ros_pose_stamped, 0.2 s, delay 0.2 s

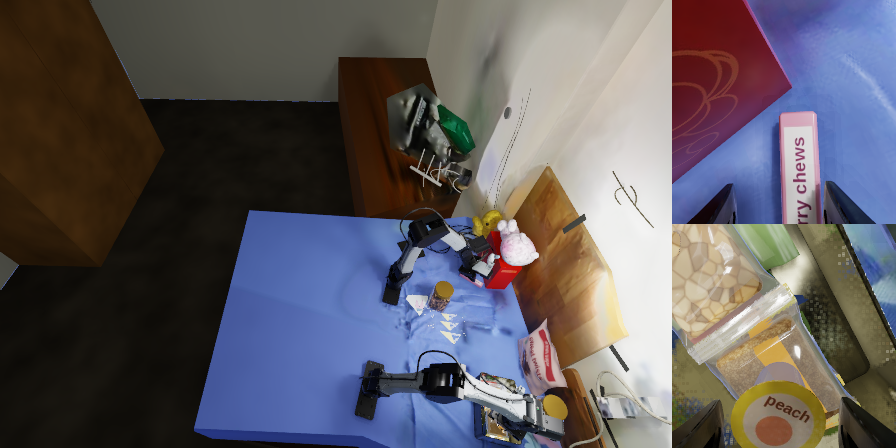R 445 -208 98, 6 15 -99, 90 -43 -1, 57. L 348 372 41, 54 -5 -84, -37 -91 -18, 43. Camera -34 -550 1382, -19 59 -78, 95 30 0
right_pose: {position: {x: 0.4454, y: -0.2080, z: 0.0975}, orientation: {x: -0.843, y: -0.533, z: -0.065, w: 0.046}}
right_gripper: {position: 0.0572}
left_pose: {position: {x: 0.3476, y: 0.3721, z: 0.0415}, orientation: {x: -0.936, y: 0.207, z: -0.283, w: 0.034}}
left_gripper: {position: 0.0433}

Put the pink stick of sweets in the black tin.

right_pose: {position: {x: 0.4454, y: -0.2080, z: 0.0977}, orientation: {x: -0.843, y: -0.533, z: -0.065, w: 0.046}}
right_gripper: {position: 0.0576}
left_pose: {position: {x: 0.3380, y: 0.3705, z: 0.0200}, orientation: {x: -0.946, y: 0.193, z: -0.260, w: 0.026}}
left_gripper: {position: 0.0430}
